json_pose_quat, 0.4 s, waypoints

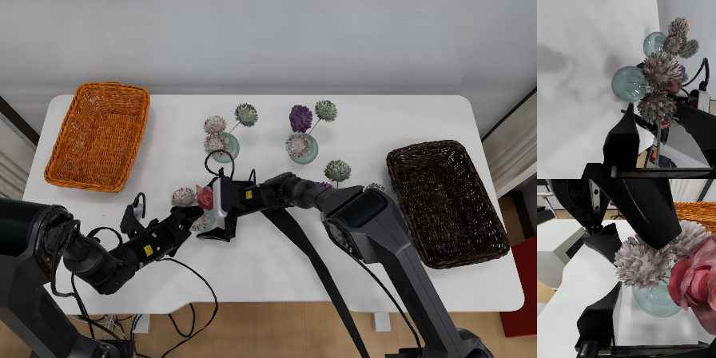R 317 158 43, -11 88 -46, 99 12 -2, 100. L 279 171 99, 64 -52 -57, 38 -44 82, 71. Camera 3 5 907, 43 0 -90, 2 -100 1
{"right": {"position": [0.317, 0.158, 0.043], "rotation": [0.393, -0.571, -0.636, -0.340], "gripper": 0.100}, "left": {"position": [0.279, 0.171, 0.099], "rotation": [0.407, 0.818, 0.341, 0.220], "gripper": 0.071}}

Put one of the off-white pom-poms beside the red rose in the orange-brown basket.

{"right": {"position": [0.320, 0.164, 0.030], "rotation": [0.383, -0.572, -0.638, -0.346]}, "left": {"position": [0.288, 0.165, 0.092], "rotation": [0.407, 0.817, 0.344, 0.222], "gripper": 0.070}}
